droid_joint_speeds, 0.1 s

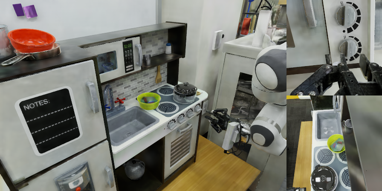R joints -19 66 -22 -106 152 89 -61, 632 -337 12, 100 3 0, 0 -12 99, 29. Camera 199 424 584, 69 -54 -48, -63 -78 -4

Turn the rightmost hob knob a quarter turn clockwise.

[0.01, 0.01, 0.01, 0.04, 0.02, 0.04, 0.01, 0.66]
